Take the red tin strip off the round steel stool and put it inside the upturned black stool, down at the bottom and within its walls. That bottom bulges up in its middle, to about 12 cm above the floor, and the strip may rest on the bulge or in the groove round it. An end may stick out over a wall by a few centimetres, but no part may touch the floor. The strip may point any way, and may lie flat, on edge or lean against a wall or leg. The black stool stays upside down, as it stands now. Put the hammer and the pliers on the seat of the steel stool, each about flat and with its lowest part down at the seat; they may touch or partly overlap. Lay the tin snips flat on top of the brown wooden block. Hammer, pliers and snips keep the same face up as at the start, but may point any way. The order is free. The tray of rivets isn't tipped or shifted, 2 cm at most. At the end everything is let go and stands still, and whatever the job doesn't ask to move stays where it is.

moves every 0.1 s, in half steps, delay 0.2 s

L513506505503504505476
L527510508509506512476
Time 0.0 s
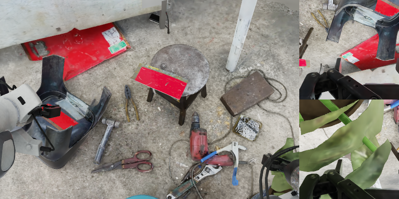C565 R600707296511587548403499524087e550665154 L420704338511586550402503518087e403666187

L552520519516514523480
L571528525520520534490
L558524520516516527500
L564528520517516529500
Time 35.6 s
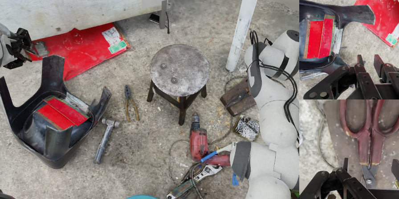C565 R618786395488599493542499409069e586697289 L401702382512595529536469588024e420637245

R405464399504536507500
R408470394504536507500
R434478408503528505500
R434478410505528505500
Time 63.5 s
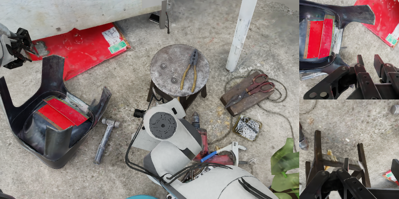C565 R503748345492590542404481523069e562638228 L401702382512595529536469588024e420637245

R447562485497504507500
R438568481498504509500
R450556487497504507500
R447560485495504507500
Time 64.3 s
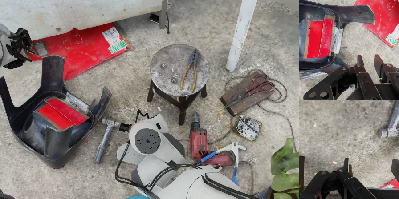C565 R488763336486591539406476522069e551641234 L401702382512595529536469588024e420637245

R444554490491502504500
R433556486487500505500
R446544496490500502500
R444546496488500503500
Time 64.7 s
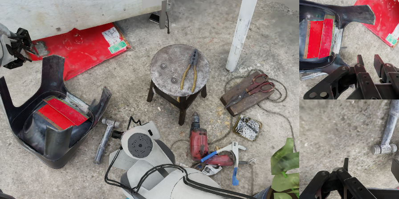C565 R479770331483593534406474523069e545643236 L401702382512595529536469588024e420637245

R443550493486502501500
R433554485482502502500
R447546492486502501500
R442548489484502500500
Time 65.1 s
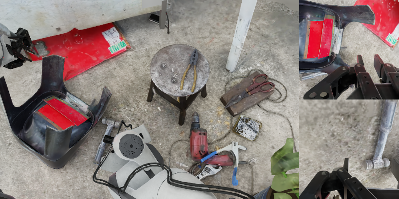C565 R470776327480594528407473523069e539645239 L401702382512595529536469588024e420637245

R441548485482502500500
R438548481480502501500
R444544486482502500500
R451540491484502500500
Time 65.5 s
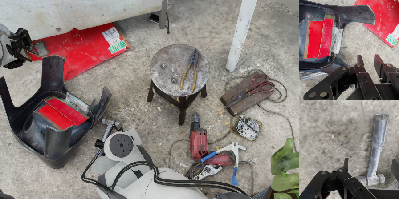C565 R462781322479596520407474525069e535648241 L401702382512595529536469588024e420637245

R460538495485502499500
R465534498485502499500
R469530499487502499500
R473526500490502500500
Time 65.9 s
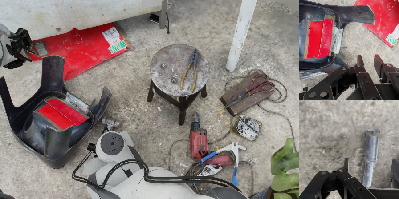C565 R455785318478597514407475526069e531651244 L401702382512595529536469588024e420637245

R478524501490502500500
R480524501490502500500
R482524500492504500500
R482524502492504500500
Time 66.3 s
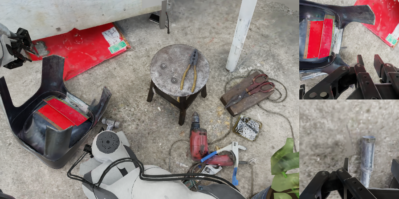C565 R451787316478597510406476526069e530653246 L401702382512595529536469588024e420637245

R484522502491504498500
R489520505493504497500
R494516508494504499500
R495516507496504499500
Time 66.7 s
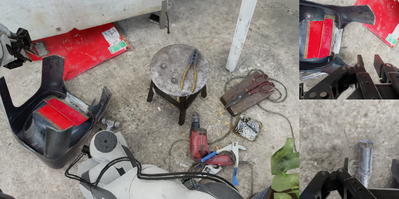C565 R449788315478597508406476526069e529654246 L401702382512595529536469588024e420637245

R497516507496504499500
R497514507496504499500
R497514507
R497510507
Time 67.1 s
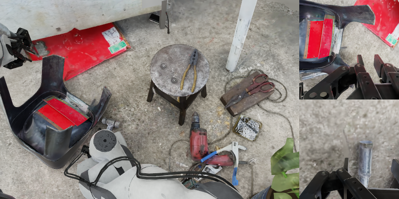C565 R449789315478597507406477526069e528654247 L401702382512595529536469588024e420637245

R499506504
hold
hold
R502496500
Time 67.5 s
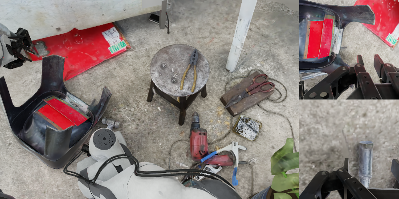C565 R448791316478597506407477528069e527655248 L401702382512595529536469588024e420637245

R502496500
R502496500
R502496500
R502498498
R502498498
R502498498
R502498498
R502498498
R502498498
R502498498
R502498498
R502498498
R502498498
R502498498
R500510502500498500479
R499522506500496500479
R496540511500496500481
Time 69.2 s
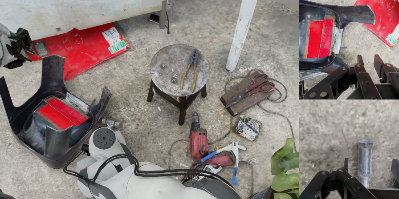C565 R448790316478597506407477528068e527656248 L401702382512595529536469588024e420637245

R493552516500496500490
R490558521
R485554526500496502500
R481548527
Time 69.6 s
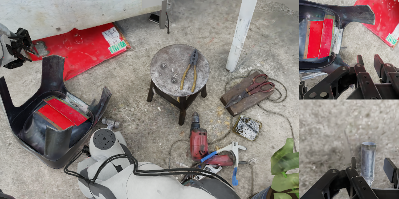C565 R449793316479598505406479527047e526657249 L401702382512595529536469588024e420637245

R481542527
R481538523
R480536521503500505500
R480534519503500505500
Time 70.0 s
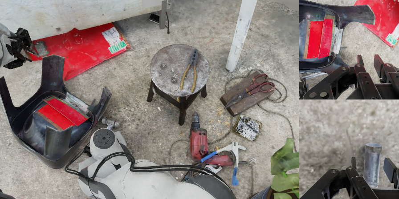C565 R449798317480598504405480525047e524660251 L401702382512595529536469588024e420637245

R480534519501500506500
R479528517501500506500
R481524517501500506500
R483518516501500506500
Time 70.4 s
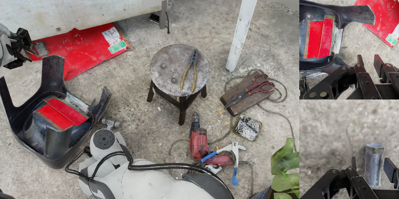C565 R449801317481598505405480525047e522661253 L401702382512595529536469588024e420637245

R483516516501500506500
R485516516501500506500
R489514513
R492512508
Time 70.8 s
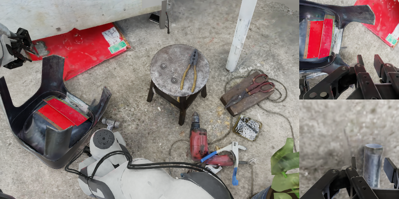C565 R448802318480598505406479525047e522662254 L401702382512595529536469588024e420637245

R495506503
R496502501
hold
R500496498
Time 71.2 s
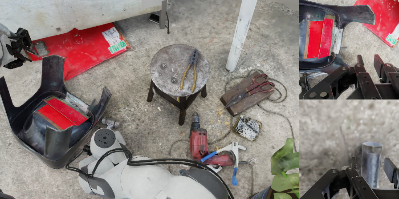C565 R446804320478597505406477525047e521664256 L401702382512595529536469588024e420637245

R502496498
R503496497
R503498497
R503498497
R503498497
R503498497
R503498497
R503498497
R503498497
R503498497
R503498497
R503498497
R503498497
R503498497
R503496497500500500460
R502496498502500500460
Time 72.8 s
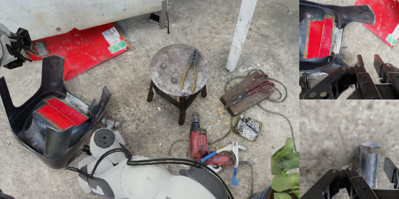C565 R446804320478597505406477525047e521664256 L401702382512595529536469588024e420637245

R502496500502500500460
R500498500502500500463
R500500500502500500472
R498500500502500500474
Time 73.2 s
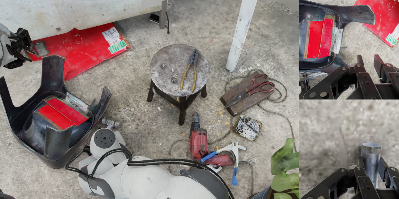C565 R446804319478597505406477525027e521664255 L401702382512595529536469588024e420637245

R498500500500500500474
R498500500500500500474
R500488502
R500478502500504500490
R505478503500512500490
R509478504500520500490
R512480506500528500490
R514486507500532500490
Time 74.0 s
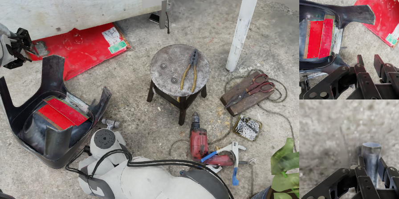C565 R447803319478597506406478527025e521663255 L401702382512595529536469588024e420637245

R518490506500534500490
R520494508498534500490
R522494507498536500490
R525496509498536500490
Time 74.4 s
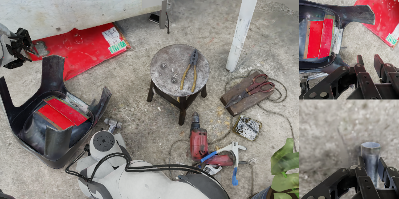C565 R448802320479597509410477537025e520662252 L401702382512595529536469588024e420637245

R524498507498536500490
R524498507498536500490
R524500505498536500490
R524502505498538500490
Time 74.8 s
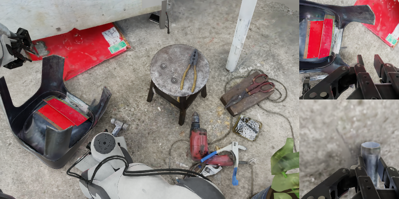C565 R450801321481597512416477550025e519662250 L401702382512595529536469588024e420637245

R524506505498536500490
R521512503498532500490
R519512502496526501490
R515510501496518501490
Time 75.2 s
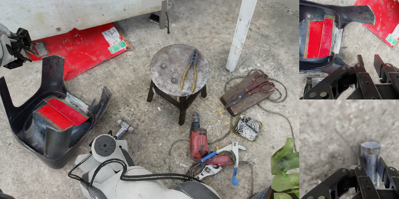C565 R452801322483597515425477561025e518662248 L401702382512595529536469588024e420637245

R513510501496514501490
R510510500498510500490
R510510500498510498490
R510510500498508498490
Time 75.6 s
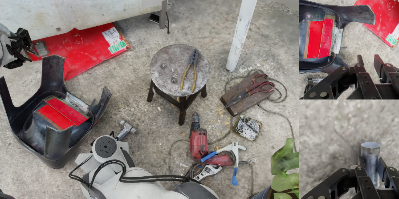C565 R452802322483597516428476565025e518661247 L401702382512595529536469588024e420637245

R508508500498508498490
R508508500
R506508501
R504506499
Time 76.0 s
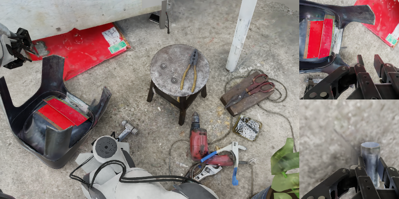C565 R453802322483597516430477568025e518661247 L401702382512595529536469588024e420637245

R502506500
R502506500
R502506500498500498523
R502506500498500500523
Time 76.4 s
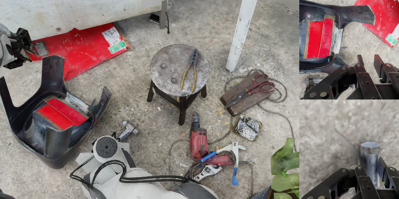C565 R454802322484597516431477569025e518662247 L401702382512595529536469588024e420637245

R500504500498500500523
R495500503500496500517
R486494503500496502508
R484492504
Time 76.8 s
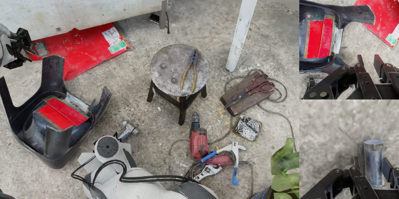C565 R456804321485598515432478570043e517662247 L401702382512595529536469588024e420637245

R484492504
R486492503
R490494502
R497498503
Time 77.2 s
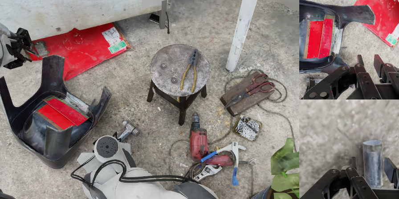C565 R455803322484598516432478570047e517662247 L401702382512595529536469588024e420637245

hold
hold
R504496499
R503490497
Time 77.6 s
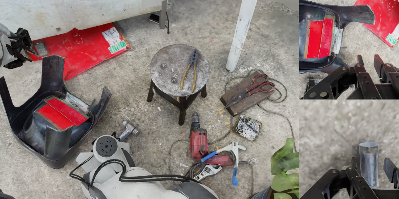C565 R454803322484597515431477569047e518662247 L401702382512595529536469588024e420637245

R505478495
R509466494
R518448498498498498500
R529434502
R550434519492498494500
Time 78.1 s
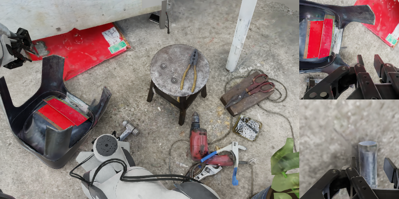C565 R453801322483597515431478569047e519661247 L401702382512595529536469588024e420637245

R567438534488496492500
R566454536488496492500
R565470551488498491500
R557486553489498486500
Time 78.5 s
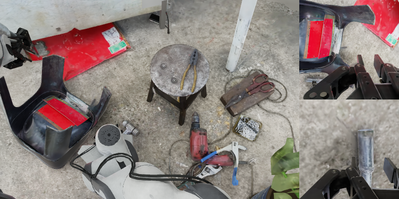C565 R459793325485598510430482569047e523657247 L401702382512595529536469588024e420637245

R549496552491498486500
R535502545493498487500
R526510541495500487500
R521514538497500486500
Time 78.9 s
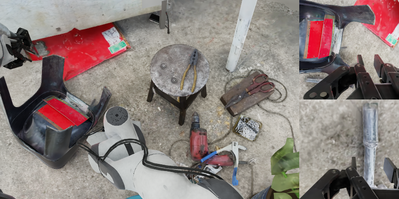C565 R468789332489599503429490569047e527656250 L401702382512595529536469588024e420637245

R518516535499500486500
R516516533499502488500
R513514530500502490500
R513512530500504490500
